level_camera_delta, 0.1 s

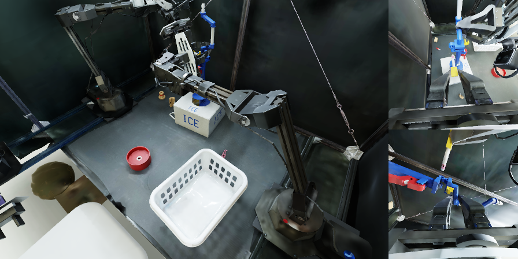R 48 290 674, 66 2 76, -28 -92 27, 12. L -18 335 762, 58 60 -54, -67 -2 -74, 17. Camera 654, 0 73 68, 100 0 0

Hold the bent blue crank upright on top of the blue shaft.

R503490492504498502488 L500500500500500500483
